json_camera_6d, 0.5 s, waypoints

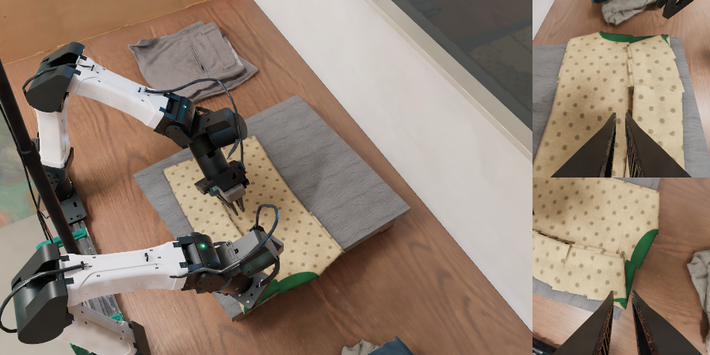R -23 204 1199, 31 24 92, 77 50 -39, 24. L -62 66 1322, 43 85 30, -82 51 -27, 12. Camera 1221, 0 -61 -79
{"right": {"position": [-0.023, 0.204, 1.199], "rotation": [0.557, -0.830, 0.030, 0.773, 0.504, -0.386], "gripper": 0.024}, "left": {"position": [-0.062, 0.066, 1.322], "rotation": [0.385, 0.127, -0.914, -0.816, 0.510, -0.272], "gripper": 0.012}}

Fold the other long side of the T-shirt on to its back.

{"right": {"position": [-0.005, 0.207, 1.240], "rotation": [0.541, -0.832, 0.125, 0.806, 0.470, -0.358], "gripper": 0.024}, "left": {"position": [0.013, 0.109, 1.318], "rotation": [0.735, -0.120, -0.667, -0.596, 0.353, -0.721], "gripper": 0.012}}
